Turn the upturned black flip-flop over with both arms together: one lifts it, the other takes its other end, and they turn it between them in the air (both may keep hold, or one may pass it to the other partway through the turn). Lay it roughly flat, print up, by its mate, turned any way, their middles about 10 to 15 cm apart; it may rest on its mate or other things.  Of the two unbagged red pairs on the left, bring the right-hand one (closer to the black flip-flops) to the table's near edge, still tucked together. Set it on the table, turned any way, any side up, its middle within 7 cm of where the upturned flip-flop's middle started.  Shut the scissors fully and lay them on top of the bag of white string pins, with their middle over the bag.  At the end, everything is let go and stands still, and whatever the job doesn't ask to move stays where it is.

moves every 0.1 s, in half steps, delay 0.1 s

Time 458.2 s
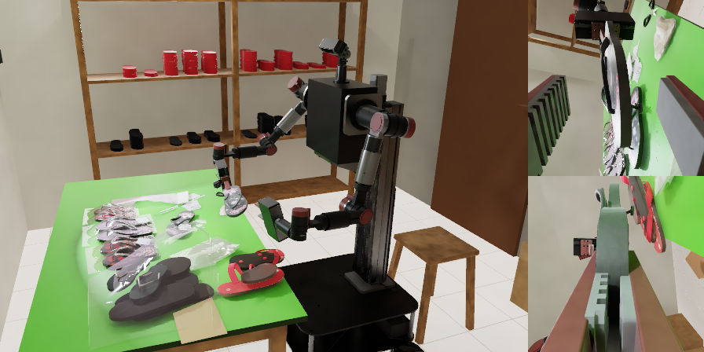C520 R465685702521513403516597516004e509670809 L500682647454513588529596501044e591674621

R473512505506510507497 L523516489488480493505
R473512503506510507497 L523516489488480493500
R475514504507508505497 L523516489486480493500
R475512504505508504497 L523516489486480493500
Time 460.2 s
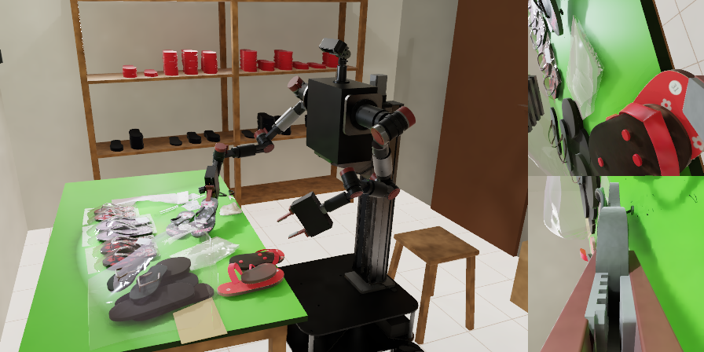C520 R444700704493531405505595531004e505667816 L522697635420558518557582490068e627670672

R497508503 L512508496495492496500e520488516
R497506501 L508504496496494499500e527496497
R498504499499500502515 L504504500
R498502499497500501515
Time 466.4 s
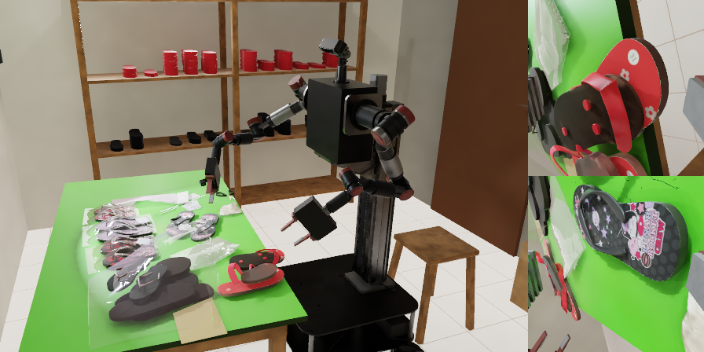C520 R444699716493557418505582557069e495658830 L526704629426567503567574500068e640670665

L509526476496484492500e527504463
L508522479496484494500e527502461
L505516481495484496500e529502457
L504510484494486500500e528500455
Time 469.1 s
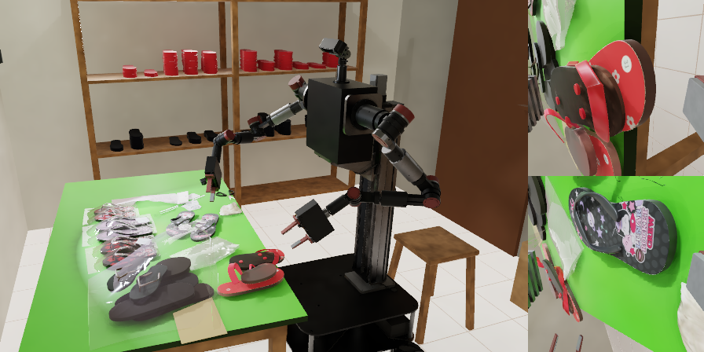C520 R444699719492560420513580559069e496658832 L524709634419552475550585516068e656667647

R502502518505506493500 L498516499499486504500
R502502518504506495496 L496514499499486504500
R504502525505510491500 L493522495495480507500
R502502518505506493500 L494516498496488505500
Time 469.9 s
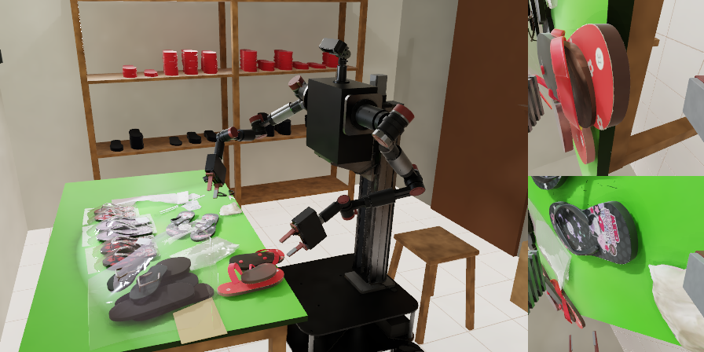C520 R445699728491567426529573562066e497657837 L521716633424545454538589524068e648666666

R503502520505508493500 L490506492494490511492
R503502520505508493500 L488504491492492510491
R502502518505506493500 L488502493489496511483
R503502516504506495500 L490500492491498514485
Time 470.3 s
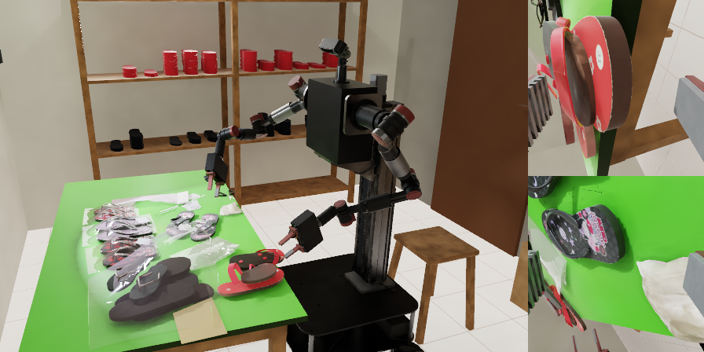C520 R446700731491570429536569563066e497657839 L520717631424537447530593522052e645669663

R503500516504506495500 L490500492489498513492
R501500513504506495500 L491500495490498509500
R500500511504504495495 L491498495492500510487
R502502511504504495495 L493498495494500511492
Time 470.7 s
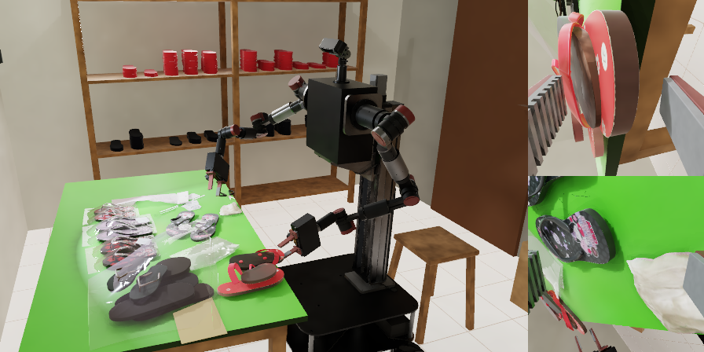C520 R446700734491572431540566564064e498656840 L518717629422527444521596516039e641673657

R502502511501504496500 L493500495492500510493
R500500511501504496500 L493500495493500508500
R501500509 L493498495493500508500
R502500507503504497500 L495498496495500509500
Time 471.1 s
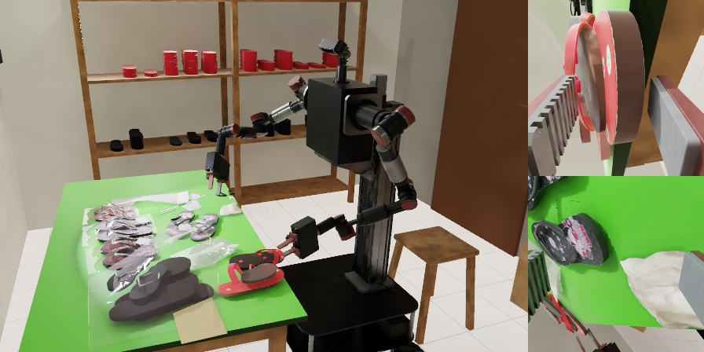C520 R446700736490573433543564563062e498656841 L517717629420519443515598511034e639675653

R500500506 L497500497496502505500
R500500506 L497500497496502505500
R502502507501502498500 L499502497496500505500
R502500507501504496500 L496502499494500504500
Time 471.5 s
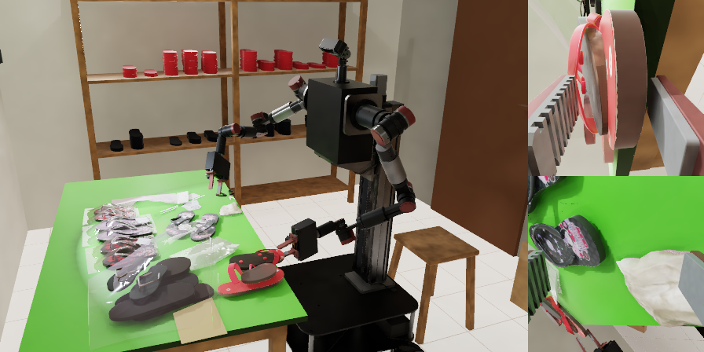C520 R446700738490574434545563564062e498656842 L516717628419514443511599508033e636676650

R500500506 L496502499495500507500
R500500504501502498500 L497502497495500507500
R500500506503504499500 L497502497496500505500
R502500507503504497500 L496502499496500505500
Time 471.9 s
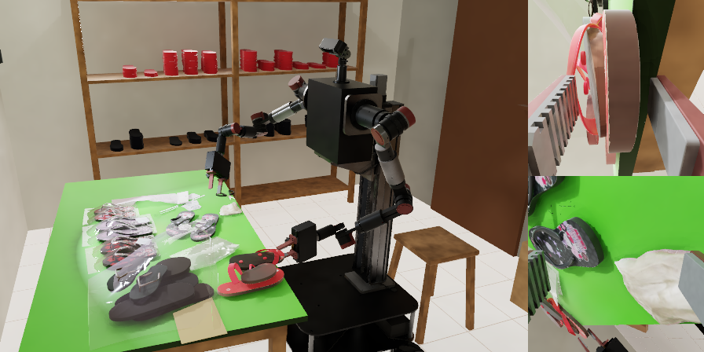C520 R447700739490575435548561563062e498655842 L515718628419508442507600505033e634677648

R500502504
R500500504 L497500497496500505500
R502500505501502498500 L497502497495500507500
R500500504
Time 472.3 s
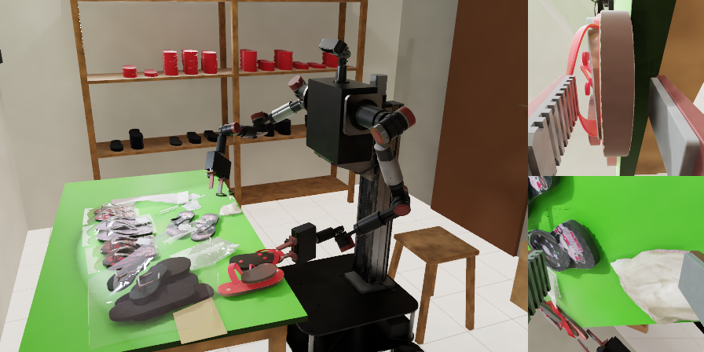C520 R447700740490576436549560563062e498655843 L515718627418504442503600503033e631677647

L498500499499500502492
L500500500500500500492
L500500500500500500483
L500500500500500500483
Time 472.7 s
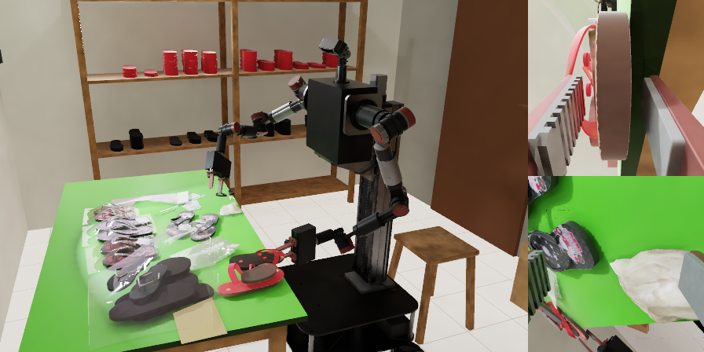C520 R447700740490576436550559563062e498655843 L515719627418503442502600502020e630678647

L500500500500500500487
L500502500500500500490
L500500500500500500492
L500498500500500500493
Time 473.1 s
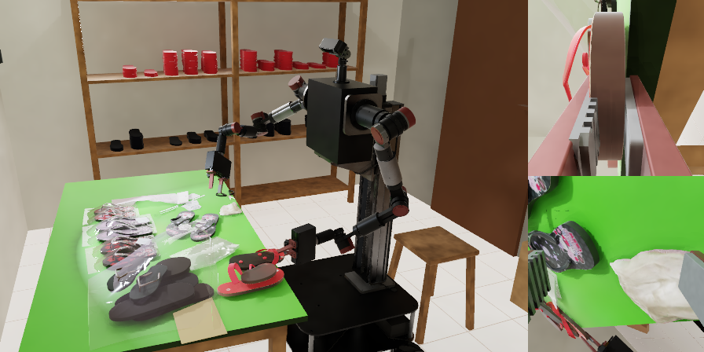C520 R447700740490576436550559563062e498655843 L515718627418503442502600502009e630678647

L500500500500500500495
L500500500500500500495
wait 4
R500500504501502498500 L500498500
R502502507 L500496500
R501502513504506495500 L501490498
R503502520505508491500 L500484500501500498492
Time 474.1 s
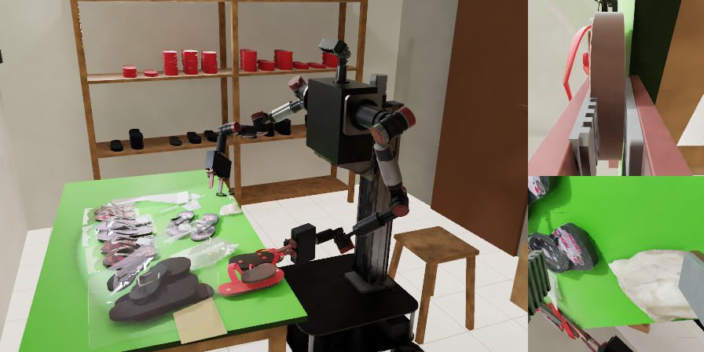C520 R447701741491577437553557562062e498655844 L514718627418503442502600502009e631678647

R504500523505508491500 L499478502502500494492
R504500525505508491500 L499474504504502495492
R502500518505506493500 L499480502
R501502515504506495500 L499480502501504496492
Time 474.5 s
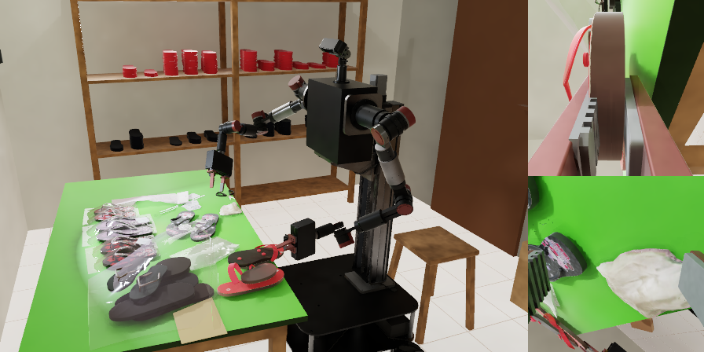C520 R448701746492580441560551562062e498654845 L514713627418507443505600504009e635676648

R503502516504506495500 L496474505503506493492
R503500516505506493500 L496474505505508493492
R502500511504504495500 L497480503503506497492
R502500511503504497495 L497480503504506495492
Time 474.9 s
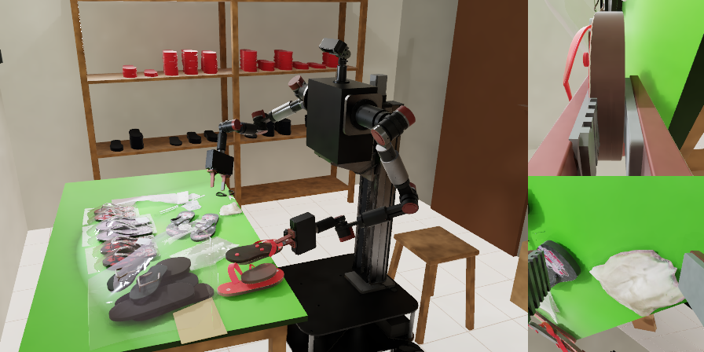C520 R448701749493582443564547560062e498653846 L513708628416511447510599506009e640675648

R501500513501506496495 L496476505505508493492
R501500513502506494500 L495474507505508493492
R501502513504506495500 L495474507505508493492
R501502509 L497482503503506497492
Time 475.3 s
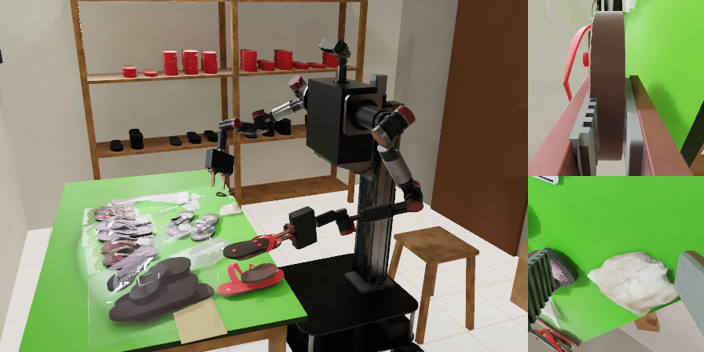C520 R449701752494584445569543558057e498653847 L512703629414517453515598508009e644673648

R502500511503502497500 L496482505501508496492
R503500516505504493500 L493478508503512493492
R502500518503506493500 L493474508505514493492
R502500511502506494500 L495480507504510495492
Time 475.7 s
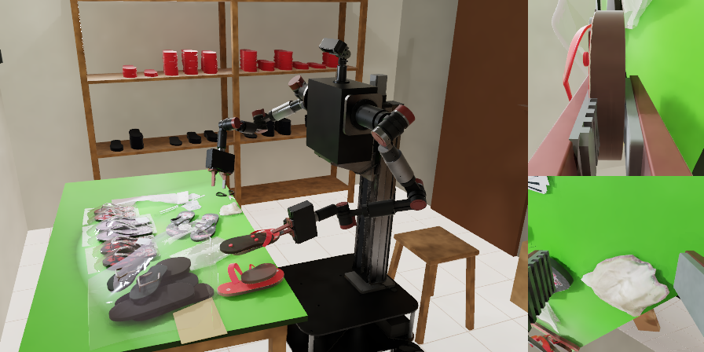C520 R449701755495585448572539557057e498652847 L511698632411522461520598508009e647672649

R502502518505508493500 L493482508504516495492
R504502525507508492500 L489480513502526494492
R502500518504506495500 L493484508501518496492
R502500518505508493500 L492492510503522499492
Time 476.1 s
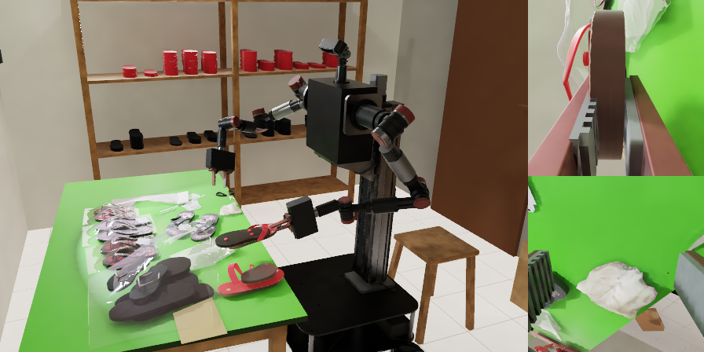C520 R450702759497587451577534555057e498651848 L509695633407526473525597507009e650671646

R504502525506510489500 L486494514501532498492
R503500516504506495500 L491494507500522500492
R504500517504506495500 L490492509500522500492
R506502524505508491500 L488494515499532497492
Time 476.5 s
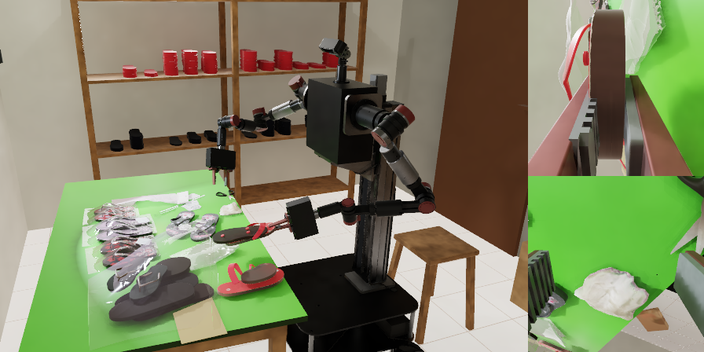C520 R451702763499589454581528551057e498651849 L508695636404528491528596502009e650671634

R503502516505506493500 L491496507500522500492
R502500518505506493500 L491494507500522500492
R504500525505510491500 L488494515501532498492
R503500516505506493500 L491496512498522499492
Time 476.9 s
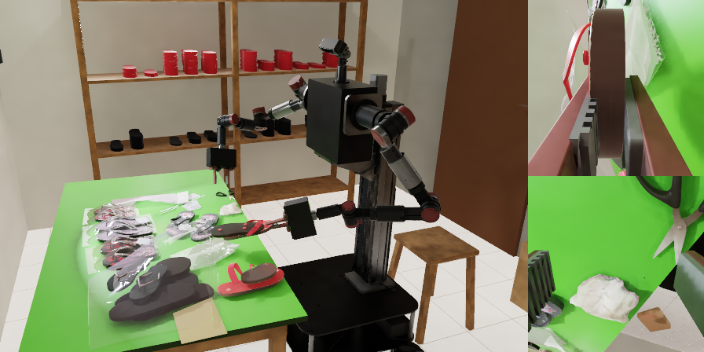C520 R451702767501591458586520547057e497650850 L506694638405529511529596497009e646669613

R503500516505506493495 L490494509498522499492
R504502525505510491495e496488511 L488494515499534497492
R502502518502506494500 L491494507498524499492
R502500518505506493500 L491496507498522499492
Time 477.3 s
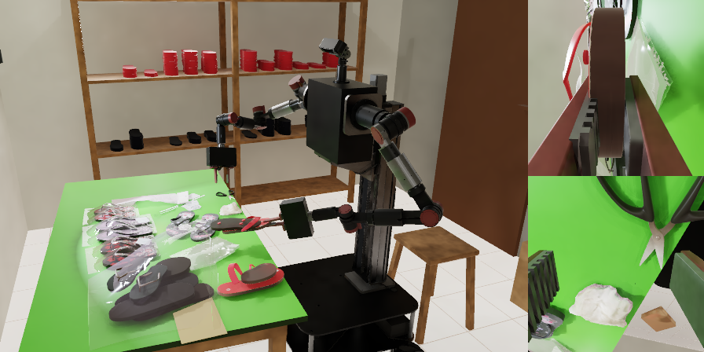C520 R452702772504592461589515543053e497648851 L503692639408529526528596490009e639664594

R504500523506508489500 L490496515501532498492
R503500516504506495500 L491494507500522500492
R503502516504506495500 L491496507498522499492
R504502525505510491500 L488496515498532499492
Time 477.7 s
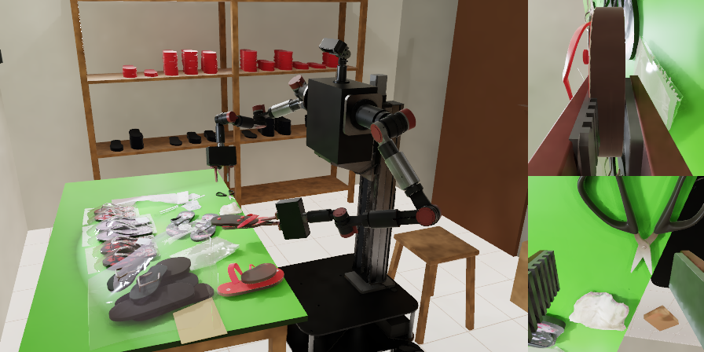C520 R453703775507593463592508539053e496647852 L503693644416531544527595486009e631658584

R504500518505506493500 L491492507497522501492
R504502517505506493500 L492492505500522500492
R503502520505510491500 L491496514501534498492
R504508518505508491500 L484492513498536499492
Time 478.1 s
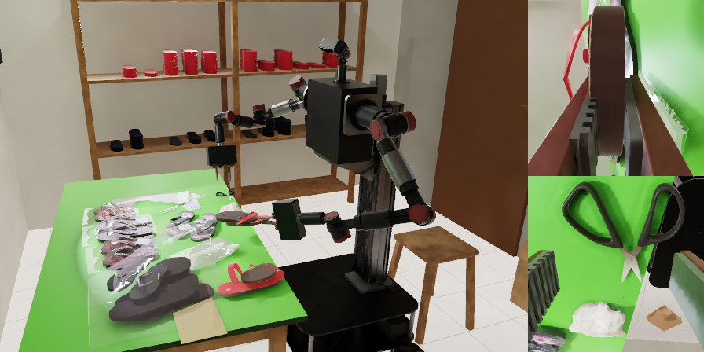C520 R453703780510594467595501533053e496647853 L501692645427531560524595480009e621653577

R504514512505506493500 L482492513498534499492
R503516503 L484498515500532500492
R503518497 L484500515502528501492
R503514497 L485506518502522501492
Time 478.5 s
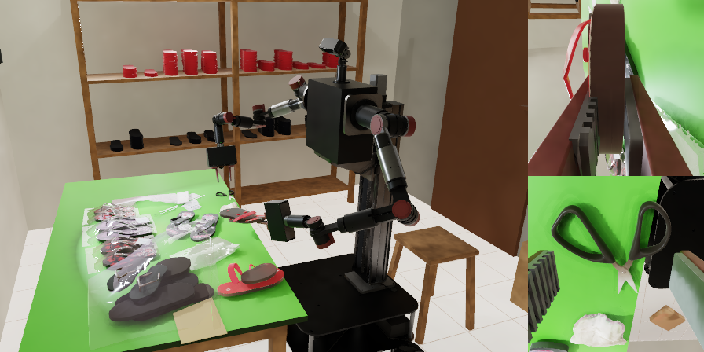C520 R454706781512594468595498530053e496647853 L498693647443532575520595475009e607650573

R501508496 L484510515501518503492
R501504498 L483512517501516503492
L485514518502514501492
L491508512502508501492
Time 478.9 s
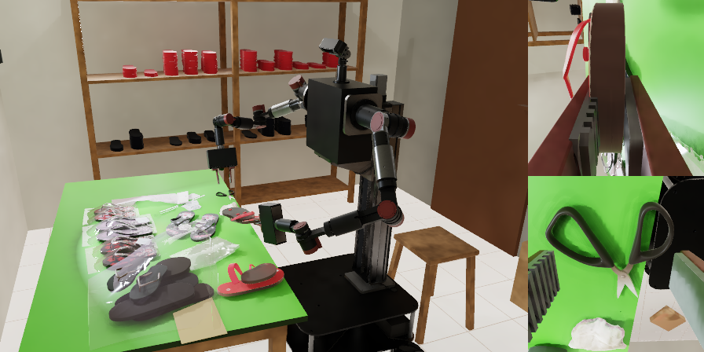C520 R454707781512594468595497530053e497648852 L495696650452531582516595473009e598651576

L490506509502506501492
L489512511500510500492
L489510511499510502492
L492508510501508503492
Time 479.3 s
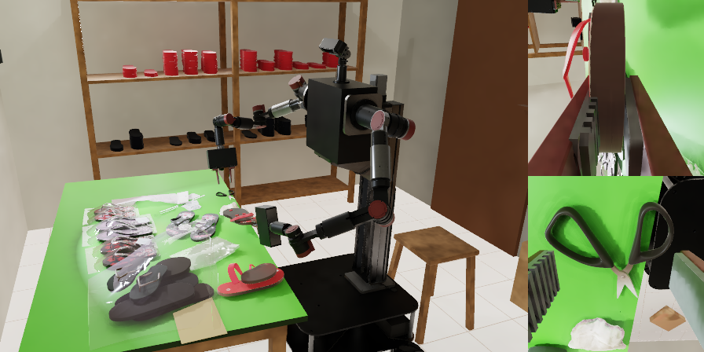C520 R454707781512594468595497530053e497648852 L493698652457531585514595473009e592653579

L492510510502508501492
L492510510502508501492
L493504508
L495506507
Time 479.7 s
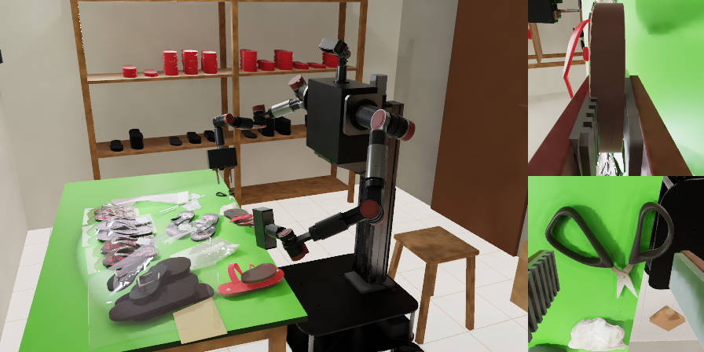C520 R454707781512594468595497530053e497648852 L491700654460530587513595473009e587653582

L498508506500504500492
L498508506
L496506505500504500492
L499506504
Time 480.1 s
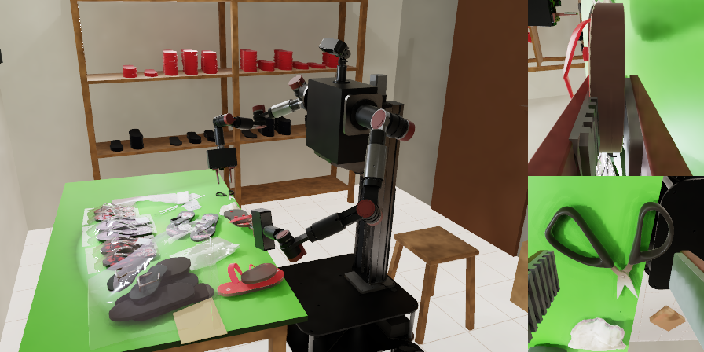C520 R454707781512594468595497530053e497648852 L491702655462530588512595473009e585654583

L499506502
L499506502
L499506502
L500506500
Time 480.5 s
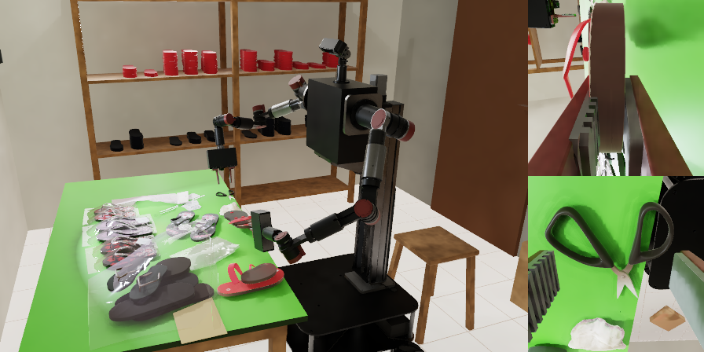C520 R454707781512594468595497530053e497648852 L490703655463530588512595473009e583654584

L500506500
L499506502
L499504502
L501504503
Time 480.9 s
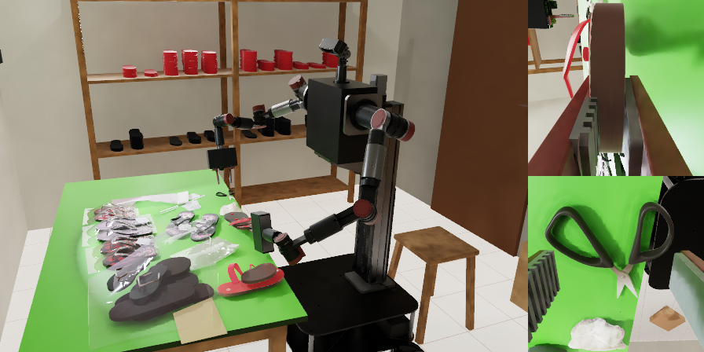C520 R454707781512594468595497530053e497648852 L490705655463530588512595472009e583654585

L502504501
L500504500
L500506500
L500506500
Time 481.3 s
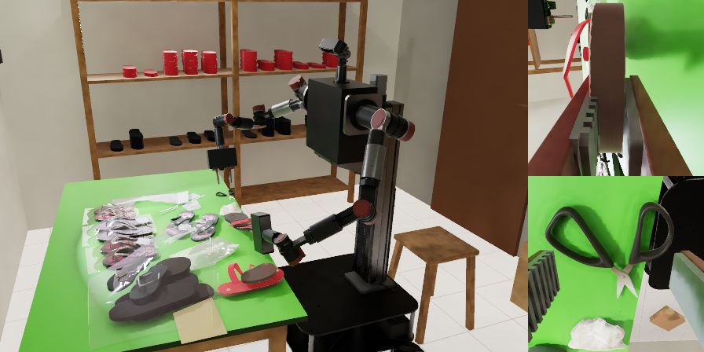C520 R454707781512594468595497530053e497648852 L491706655463530588512595472009e582655586

L502504501
L501504503
hold
hold
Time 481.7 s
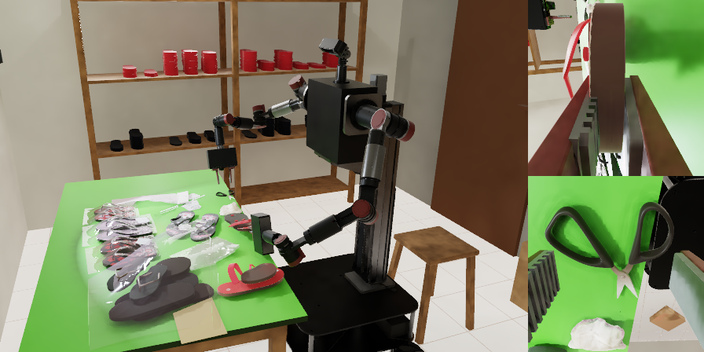C520 R454707781512594468595497530053e497648852 L491707655463530588512595472009e582655586

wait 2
L500500500500502500514
L500500500500502500510
L499492502500500500520
L498484506498500499514
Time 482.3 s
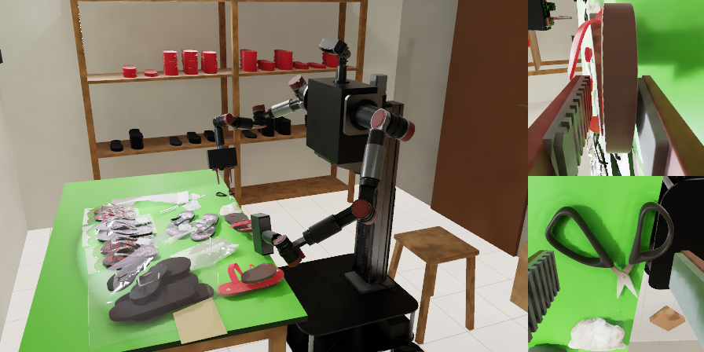C520 R454707781512594468595497530053e497648852 L490706656464530588512595473026e582655586

L498490506494500498523
L499502504493500497515
L499508504491502496523
L498510506489502496516
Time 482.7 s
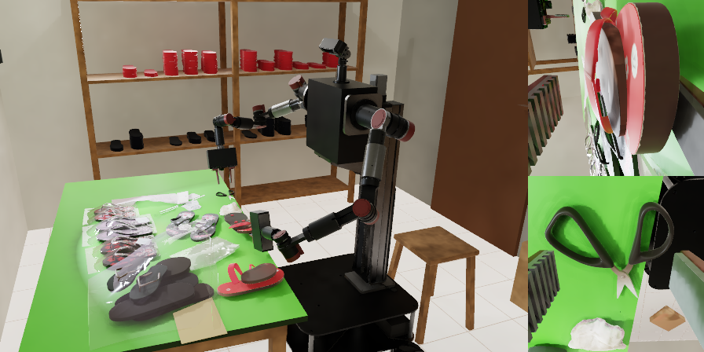C520 R454707781512594468595497530053e497648852 L490706657464535587514594468057e582653584

L497510503491500496514
L500514500491500496506e500504504
L504514491493500497500e505506504
L505512487
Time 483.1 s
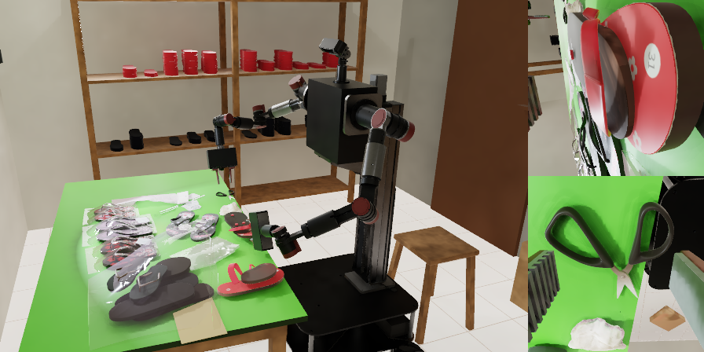C520 R454707781512594468595497530053e497648852 L489708655464542584516591462070e582652584

L509506482
L510502478
L510500474
L511500476
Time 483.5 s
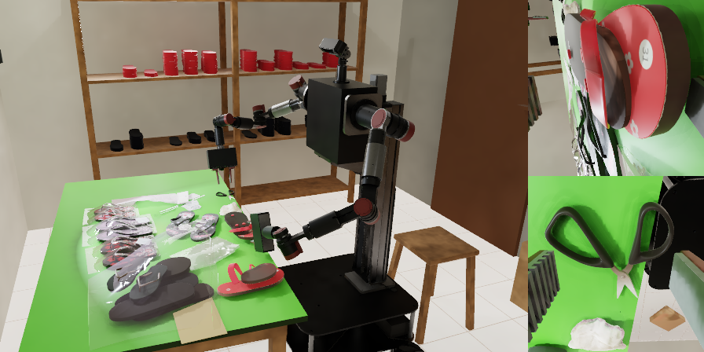C520 R454707781512594468595497530053e497648852 L492708652465542584516591462070e583652583

L506500485
L504496489
L505488487
L506482485
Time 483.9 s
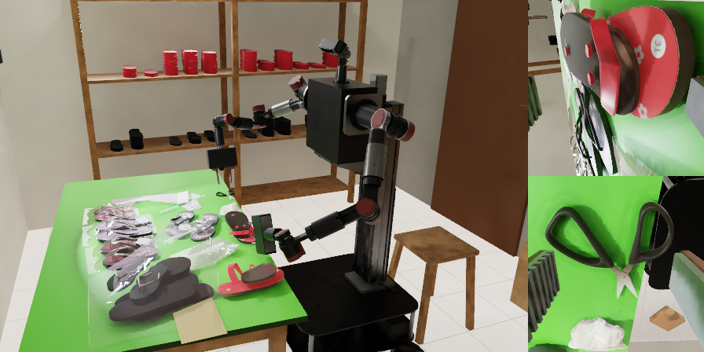C520 R454707781512594468595497530053e497648852 L493708649465542584516591461070e585651581

L504478489
L504476491
L504474491
L504476491
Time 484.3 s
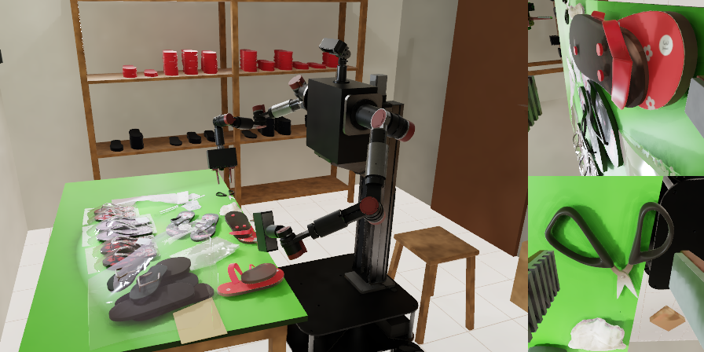C520 R454707781512594468595497530053e497648852 L494703647465542584517591462070e587649578

L504478491
L502484494
L501490496
L501496498
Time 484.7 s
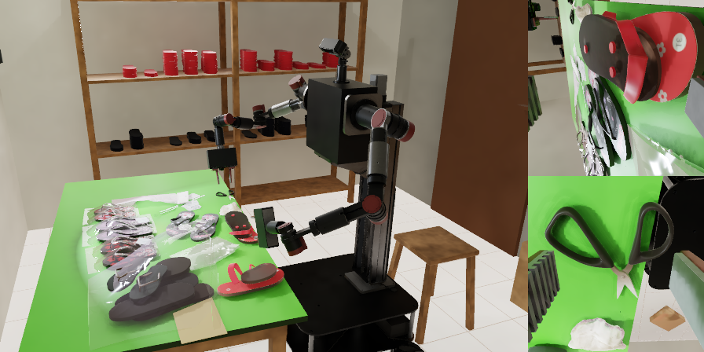C520 R454707781512594468595497530053e497648852 L495700646465542584516591462070e588647576

hold
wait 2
R499504497 L499500502500498496500
R500506496 L498498506502496490500
R500514494 L496492509504492482494
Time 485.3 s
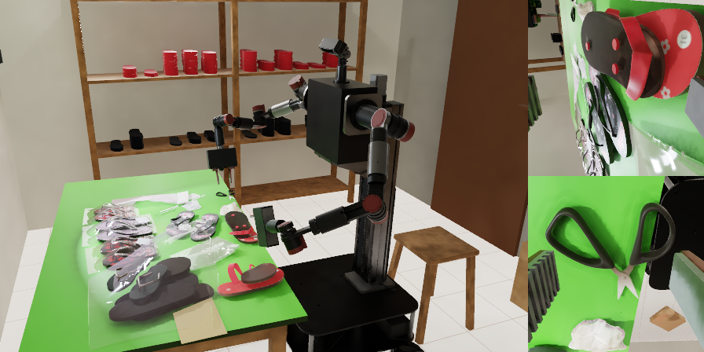C520 R454708780512594468595498530053e497648852 L494699646465542584520591463070e587646575

R500520494 L496490516505488476494
R501514496 L498494510501492485495
R501512496500500500495 L499496508503494486494
R500514494500500500495 L498494512505490481495e499504504
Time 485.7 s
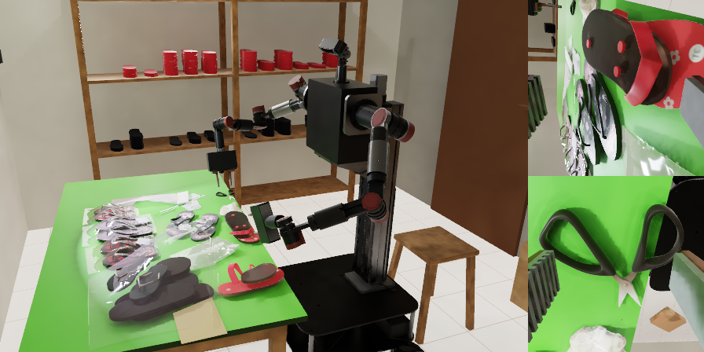C520 R454711779512594468595498530050e497649851 L494697648466545583535588467062e587645574

R500514494 L498492512503490482500e500504504
R502514494 L498494510503490482495
R502512494 L498494512504492482495
R500510496 L496494511504492484500
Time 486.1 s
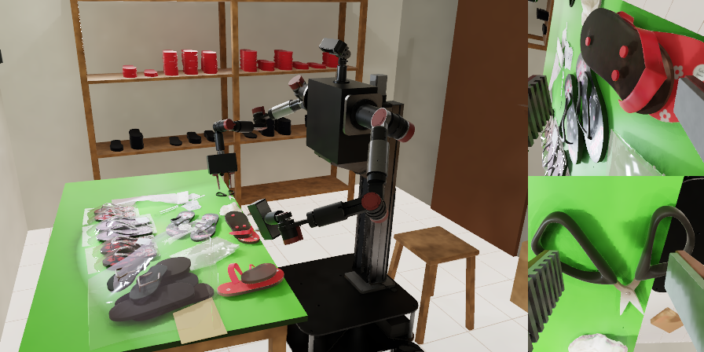C520 R454714778512594468595497530048e497650850 L494696651466547582549583473058e586644574

R501508498 L497496507502494488500
R501506498 L499496508502494488495e500508506
R501506496 L499496508502492488495e502510507
R501506496 L498496510502494490500
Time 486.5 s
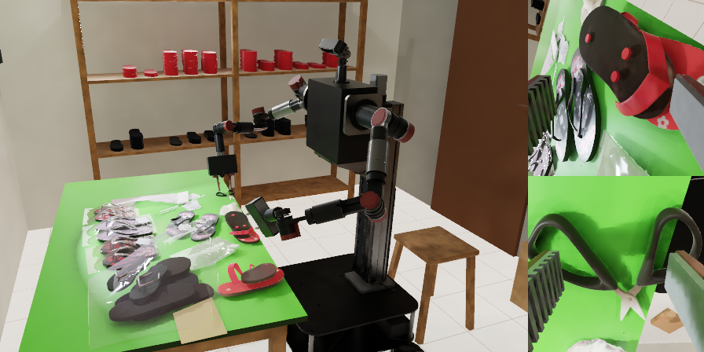C520 R454715778512594468595498530048e498650850 L492694652466548580557579477054e585644574

R501506498 L499498508502496488500
R501506498 L498496506504496491500
R501504498 L499496504503496493500
R501504498 L500498504501496492500
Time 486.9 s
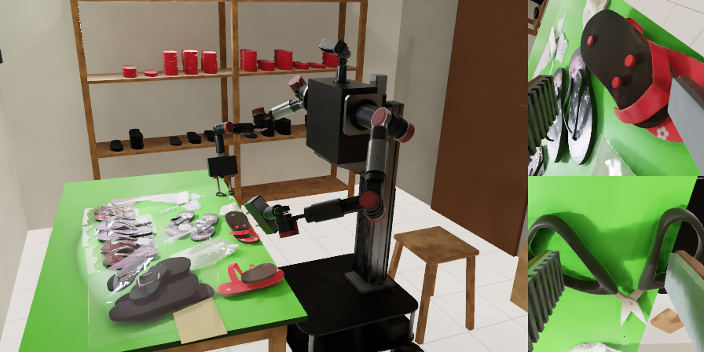C520 R454716777512594468595497530048e498651849 L493694653467549581563575480053e585644575

R501504498 L498498506501496492500e502510507
R501504498 L498496506501496492500e503514510
R501504498 L500498506503496493500
R500504500 L502498507503496493500
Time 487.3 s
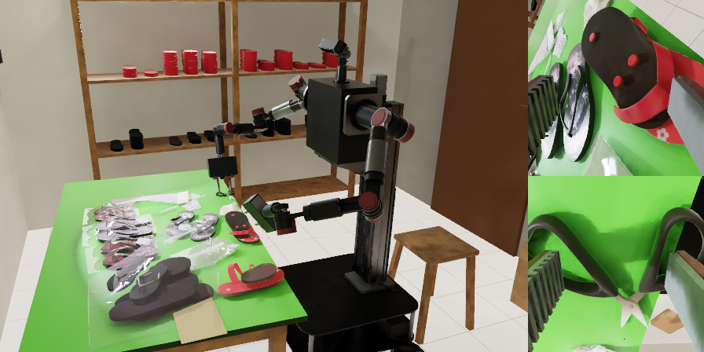C520 R455717777512594468595497530048e498651849 L492693654467550580567572483053e584645575

R501504498 L500498506501494492500
R501504498 L498496506501496492500
R501504498 L498496506501496492500
R501506498 L498498506501496492500e500506506
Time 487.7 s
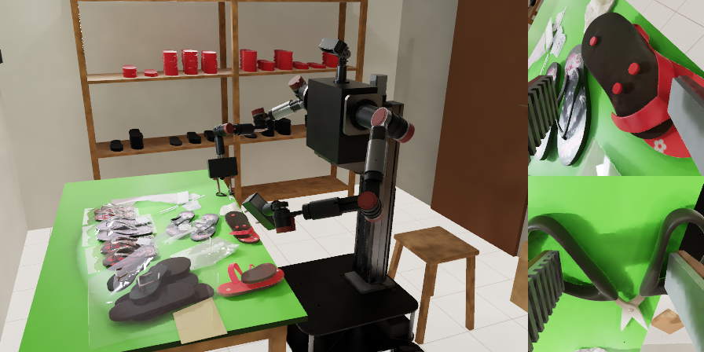C520 R455718777512594468595497530048e498651849 L492692656468551580572568486053e584645576

R500504500 L499500504502496494500e502510507
R500502500500500500494 L500498504
R500500500500500500494
R500500500500500500488
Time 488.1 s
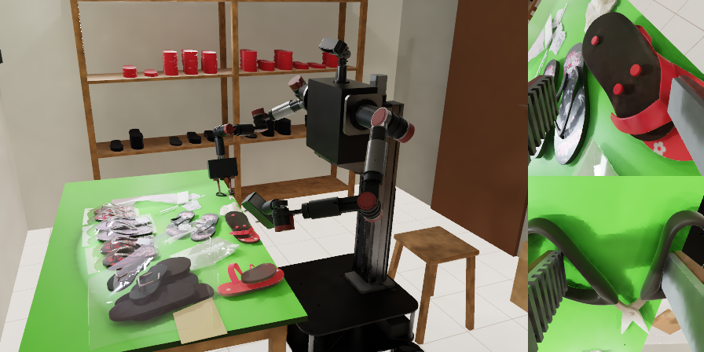C520 R455718776512594468595497530044e498652849 L492692656467551580574567488053e583645576

R500500500500500500488
R500500500500500500488
R500500500500500500488
R500500500500500500488
